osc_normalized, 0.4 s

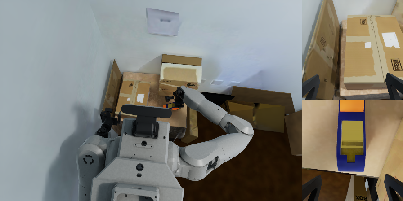R 467 -207 146, 0 0 -100, 99 15 0, 85. L 296 254 281, 85 -5 -52, -7 -100 0, 89. Camera -34 -30 1402, 37 2 -93, 9 -100 1

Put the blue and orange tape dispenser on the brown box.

[0.000, 0.036, -0.218, -0.001, -0.009, -0.031, -0.77, 0.000, 0.000, 0.000, 0.000, 0.000, 0.000, -0.99]
